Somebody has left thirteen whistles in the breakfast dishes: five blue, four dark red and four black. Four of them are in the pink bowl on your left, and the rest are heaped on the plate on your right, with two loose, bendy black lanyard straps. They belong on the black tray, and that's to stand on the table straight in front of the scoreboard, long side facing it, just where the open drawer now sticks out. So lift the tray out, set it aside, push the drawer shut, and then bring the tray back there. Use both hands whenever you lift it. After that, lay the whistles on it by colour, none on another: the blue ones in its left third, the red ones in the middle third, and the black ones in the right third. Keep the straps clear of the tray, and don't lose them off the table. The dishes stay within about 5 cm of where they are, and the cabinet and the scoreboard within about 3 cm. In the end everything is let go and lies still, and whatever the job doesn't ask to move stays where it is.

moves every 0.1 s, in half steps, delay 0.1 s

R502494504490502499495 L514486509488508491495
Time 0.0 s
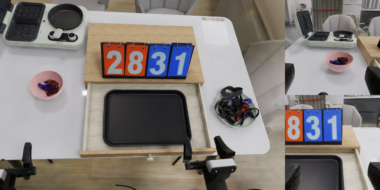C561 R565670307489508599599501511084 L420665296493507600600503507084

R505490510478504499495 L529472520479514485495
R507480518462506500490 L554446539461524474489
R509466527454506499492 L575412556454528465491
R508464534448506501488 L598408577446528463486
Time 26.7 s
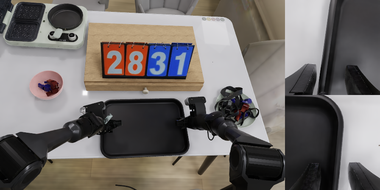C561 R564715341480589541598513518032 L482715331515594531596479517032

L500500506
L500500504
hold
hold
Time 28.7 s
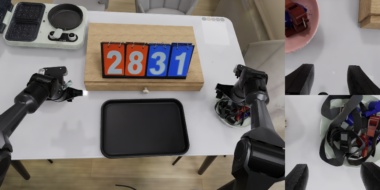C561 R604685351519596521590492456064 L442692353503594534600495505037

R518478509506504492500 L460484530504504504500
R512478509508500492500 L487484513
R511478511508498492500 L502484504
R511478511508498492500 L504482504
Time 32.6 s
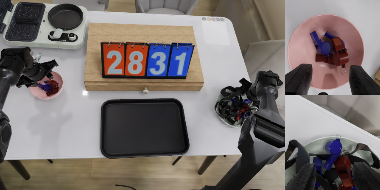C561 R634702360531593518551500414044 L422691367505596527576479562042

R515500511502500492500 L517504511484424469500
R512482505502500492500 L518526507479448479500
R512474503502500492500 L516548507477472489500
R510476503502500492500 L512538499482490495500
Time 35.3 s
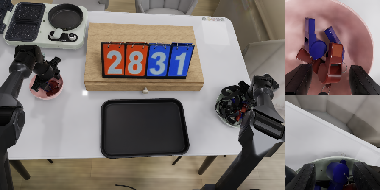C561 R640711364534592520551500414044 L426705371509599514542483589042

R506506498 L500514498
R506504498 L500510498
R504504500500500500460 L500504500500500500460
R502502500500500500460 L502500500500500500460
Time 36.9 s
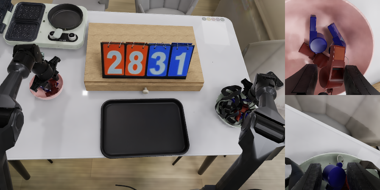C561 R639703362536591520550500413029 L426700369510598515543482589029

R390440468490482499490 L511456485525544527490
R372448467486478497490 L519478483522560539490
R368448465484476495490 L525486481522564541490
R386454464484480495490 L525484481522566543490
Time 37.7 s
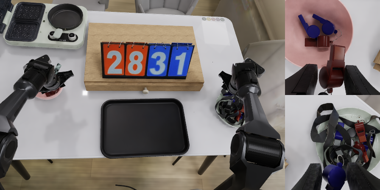C561 R607682357534591523566494425029 L434691360493594534587489548029

R497516484490500499490 L501492510509516511490
R497514484490500499490 L497494512508508506490
R497514484490500499490 L495494512506506504490
R497512488492500500490 L495494514506506504490
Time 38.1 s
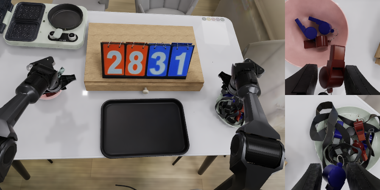C561 R607682356535591521566493425028 L435691360491592537591493540029

R498510492 L497494514506506504490
R498506496 L497494512506504502490
R498504498 L498496508
L498498504
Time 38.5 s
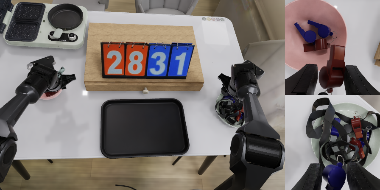C561 R607683355535592519565491425028 L435690361491591539592493538029

hold
hold
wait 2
R472506498498488498490
R442510497496476496490
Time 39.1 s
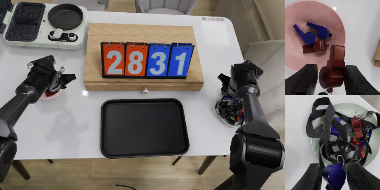C561 R607684355535592519566490425028 L435690361491591540592493537029

R398514494496456496490
R368510497498444494490
R346512496498432494490
R336514495496428492490
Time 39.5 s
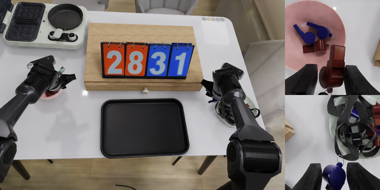C561 R589687353532592522581486443028 L435690361491591540592493537029

R332516495494426492490
R332518493494426492490
R332518491494426492490
R332520491492426492490
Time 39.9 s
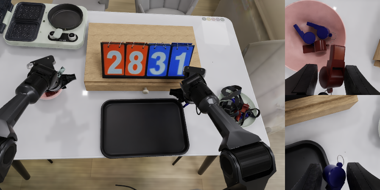C561 R561689352524592531596481481028 L435690361491591540593493537029

R330524491490426491490
R328520493490426491490
R326514493492426494490
R326512491490426493490
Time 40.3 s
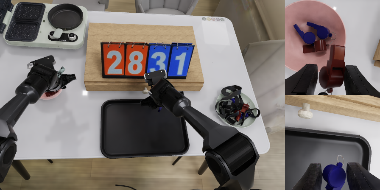C561 R533693350515593535594476524028 L435690361491591540593493537029

R334514487490430493490
R345514486488432493490
R384528488492450496490
R418540490494468498490
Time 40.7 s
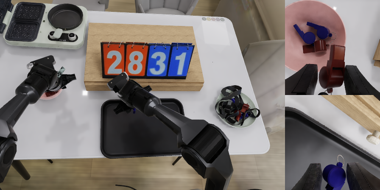C561 R506698349506594533576474560028 L435690361491591540593493537029

R456552496498486502490
R474556501500494506490
R484544503502498508490
R492536504
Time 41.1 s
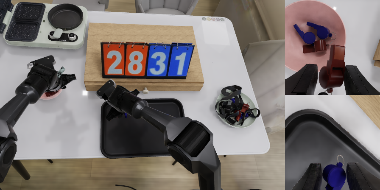C561 R499708347504595531569475568028 L435690361491591540593493537029

R494516504502500504514
R496500504502500504509
R496490504502500504506
R496488504
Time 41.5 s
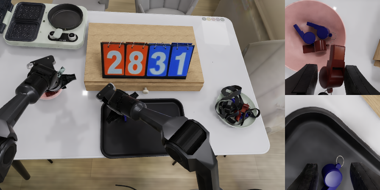C561 R499712347504595531568475568037 L435690361491591540593493537029

R496462498
R496434494
R513410491502506506500
R523394489502508508500
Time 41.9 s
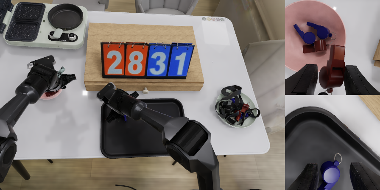C561 R499709347505595531569474568037 L435690361491591540593493537029

R570416494503522512500
R614442500503536514500
R652468502501548514507
R662478505503552516507
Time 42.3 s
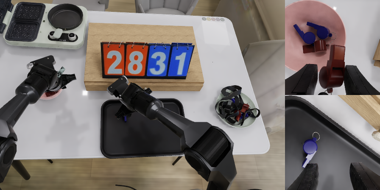C561 R512697345506595532577475559038 L435690361491591540593493537029

R662478505505552518507
R660476507505552518500
R660476507505552518505
R660478507503550516500
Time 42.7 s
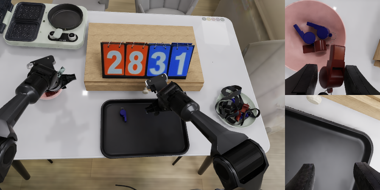C561 R542693346510594532592480532047 L435690361491591540593493537029

R658480505503548516505
R658480505505548516500
R658480507505548516505
R658478509507548516500
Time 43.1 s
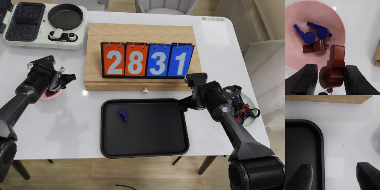C561 R571690346513595529599486502054 L435690361491591540593493537029

R658476511507548516506
R659470515509548517500
R655472516507546516505
R649476516505544516500
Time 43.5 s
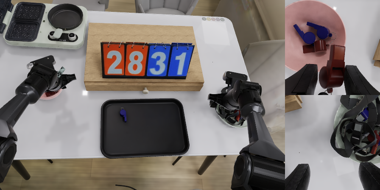C561 R599686346515595527596492473061 L435690361491591540593493537029

R623482515505536514500
R599484513507530512500
R555490513507518510500
R521492515508508506500
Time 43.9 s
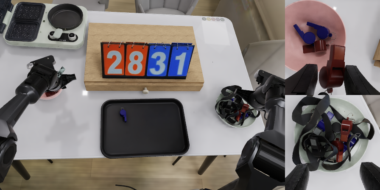C561 R620684346516596524589496454063 L435690361491591540593493537029

R501492516508502506500
R497492516508500504500
R497490516508500504500
R497492516508500504500
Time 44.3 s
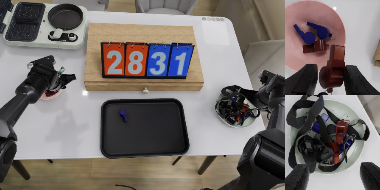C561 R622684346516596524588497452063 L435690361491591540593493537029

R499492512506502502500
R500496508
R502498504
hold
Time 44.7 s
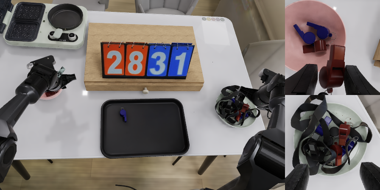C561 R621683347514596526588500452063 L435690361491591540593493537029

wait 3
R513510513500518502488
R525524523496534502488
R540540534492558504495
R548548539488572503500
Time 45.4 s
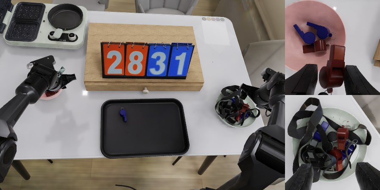C561 R625686350516596524581501441052 L435690361491591540593493537029

R546554537488576503500
R543554528486574501500
R531560514484548501500
R524566499482524503500
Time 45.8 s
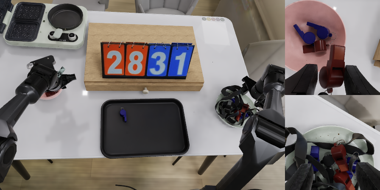C561 R632697358521597510550498414052 L435690361491591540593493537029

R513540491486506501500
R509512486490500499500
R507488486494500496500
R505480486494500496500
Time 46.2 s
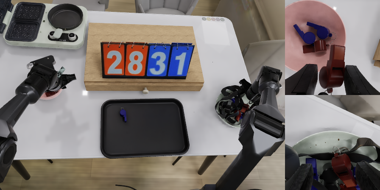C561 R634706359518598504545495411052 L435690361491591540593493537029

R503482484494500496500
R503482484494498496500
R503484488
R500486492
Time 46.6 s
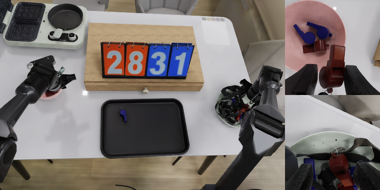C561 R634705358519598502545493411052 L435690361491591540593493537029

R500490494
R498496496
hold
hold
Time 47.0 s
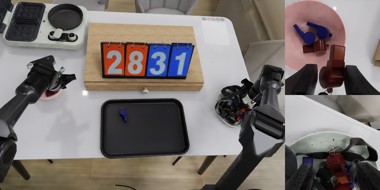C561 R635703357521598502545493411052 L435690361491591540593493537029

R498504498
R498504500
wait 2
R502514500 L525502487496502498490
R504526498498500502500 L552504473492504496490
R506534498 L591510449484506493490
R510540503498500502500 L622514431479508489490
R512542503 L641518416475508487490
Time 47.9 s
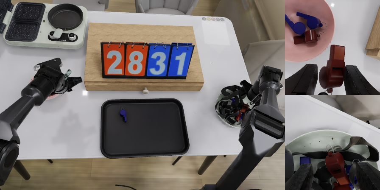C561 R634706356520598501545492411052 L444690357494593537594493534029

R514538503 L647518410473510486490
R512526503 L647518406471508486490
R508518500 L649516406471508486490
R508512498 L649516408471508486490
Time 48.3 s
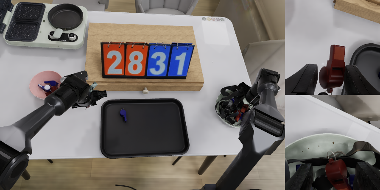C561 R635710357519598500545491411052 L468692344503597526595489528029

R508510500 L649518408469508486490
R506510498500502500460 L649520406467508488490
R506508500500502500460 L649518404467508488490
R506506500500502500463 L643518406466508490490
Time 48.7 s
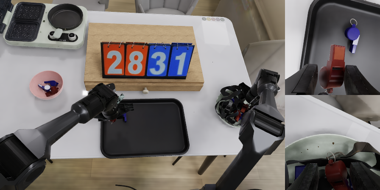C561 R635711357519598500545491411031 L493694331512598513596485523029

R506504500500500500475 L635516407468508490490
R502496500500500500475 L600534425472506494490
R500488500500500500475 L571550440478504497490
R496468500502500498490 L536564460484500501490
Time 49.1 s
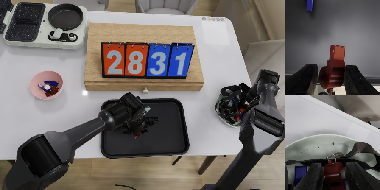C561 R635711357519598500545491411025 L514699320518598501597483519029

R492448502 L517570475488498501490
R480422503508500494490 L509558482490496501490
R468404504515498491490 L503548482490496501490
R434406502515486485490 L501528482492498502514
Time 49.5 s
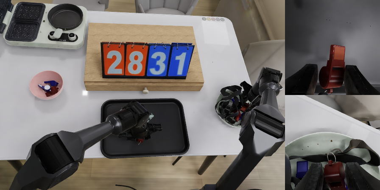C561 R635705356520598502545492411025 L517709318517599498597484519029

R404422499513474481490 L501512482492498500509
R386432498511468479490 L501502482492498500506
R382432500511466479490 L501500480492498500500
R398438500509470482490 L499474480492498500500
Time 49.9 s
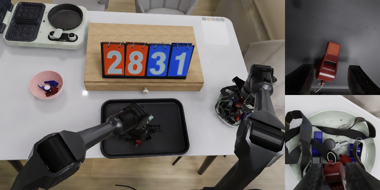C561 R620692355529595510555492417025 L517711318517599498597484519038

R416446499509476484490 L495446482492498500500
R450468501505486488490 L483422487494500500500
R478484503502492494490 L470406494
R492496504 L429428516502500502500
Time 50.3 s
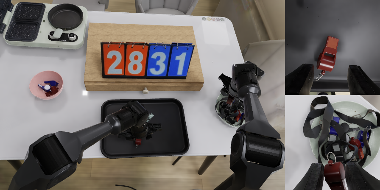C561 R608684355534592518565491424025 L517704318518598498597483519038

R496500502 L390456536508502506500
R496500502 L357482550511502511500
R496498504 L345494558513504513500
R498498504 L345496560515504511500
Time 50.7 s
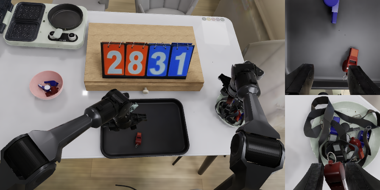C561 R607684355534592518565491424025 L499696325515599504597484517038

L345494560515504511500
L346494562515506511500
L346496562515506511500
L346496562515506511500
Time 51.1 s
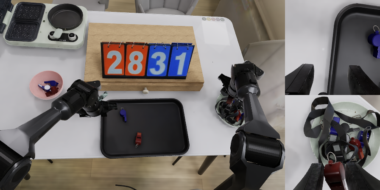C561 R607684355535592518565491425025 L473694336511598515598487513038

L346496562515506511500
L348494562515506511500
L348494564515506511500
L354494562515506511500
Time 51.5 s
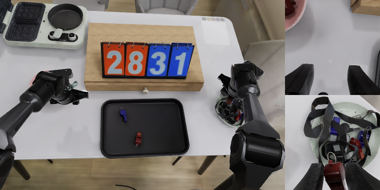C561 R607684355535592518565490425025 L447691348506597525599492509038

L360492560516506509500
L387494554512504505500
L411496549510504503500
L452500531506502500500
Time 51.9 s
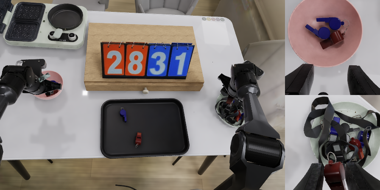C561 R607684355535592518565490425025 L424689356501594533600498505038

L483502519
L501504512
L505504510
L507504510502498494500
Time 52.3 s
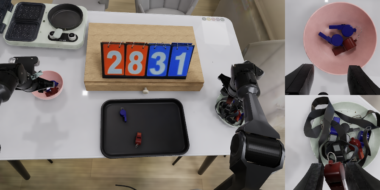C561 R607684355535592518565490425025 L419689358500594534600499503038

L507504510502498494500
L506502508
L504500506
hold
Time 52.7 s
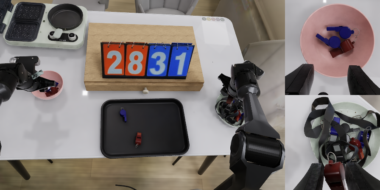C561 R607684355535592518565491425025 L420690359502594535600497504038

hold
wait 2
R470506498498494504490 L500502502496510508491
R442510497496488508490 L500502504491520514491
R396520494491476516490 L500506506485538525495
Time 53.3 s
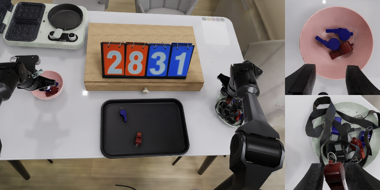C561 R606684356534592519567491426025 L420690360502594535600497502032

R361530486487470523490 L500508504478552535500
R337536479482464527490 L502510504474562543500
R327538477480462529490 L500508504471566547500
R325538474478460531490 L500508504469568548500
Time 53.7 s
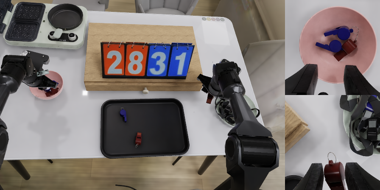C561 R584687356521596520579496439025 L421691363494596527596513474029

R323540474476460531490 L498508504469568550500
R323542474476460531490 L496506502469568550500
R321538476476460531490 L492504502469568552500
R327534477478460531490 L490504501469568552500
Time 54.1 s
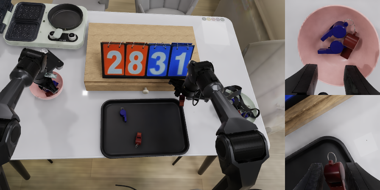C561 R555692355502599515591504459025 L422694365480596518572527436029

R333532477478462531490 L490502501469566552500
R371546477481472525490 L488500501469566552500
R405560479481482517490 L484500501471566555500
R445570481485492511490 L482502501471560551500
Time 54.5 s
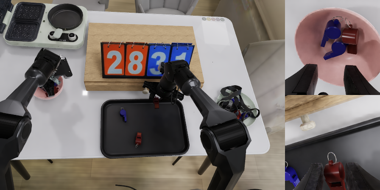C561 R532698353489599505597512478025 L423697367464592516534529410029

R469572488490498507490 L478504503473556549500
R481558487492500508490 L468526502474536535500
R485550481492500508490 L458544502475518523500
R487530479492500508514 L462532496483504515500
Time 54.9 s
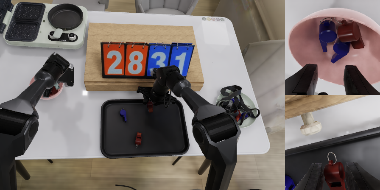C561 R528708354488599503597513480025 L422702369453587517501520402029

R489514479492502508509 L468506492491500512500
R489506479492502508506 L474484493497498510500
R489504479492502506500 L478478493497498510500
R491476479492502508500 L478478491497496510500
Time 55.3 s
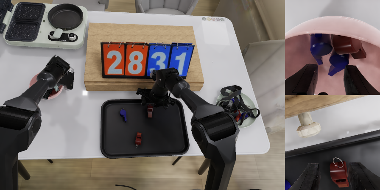C561 R528711354487599503597513481033 L420708370453587514498515401029

R495448480494502508500 L479478489497496510500
R511422481496502506500 L481482489497496510500
R527406485500504504500 L484484491500496506500
R573424486504508498505 L490488493
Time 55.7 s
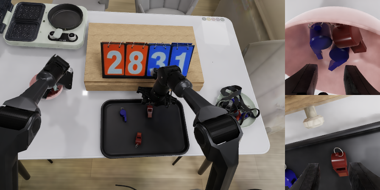C561 R528704353486599503597514480033 L418706369450586513498514401029

R617448486506514494505 L496494496
R653468484507516490508 L498500496
R667480483507516488506 L500504496
R669482485509516486507 L500504496
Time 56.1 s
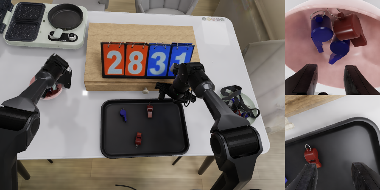C561 R547694352490599508596512474042 L418705369449585513499515401029

R669482487511516487505
R669480487511516487508
R669480487511514487506
R667480487511514487507
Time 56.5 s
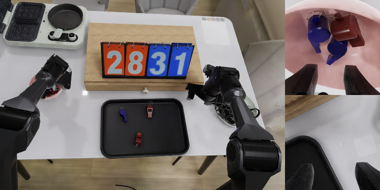C561 R576689350499599516593506465052 L417705368449585513499514401029

R667480487513514487505
R663478489513514489507
R659476495513514489505
R632476501513512491505
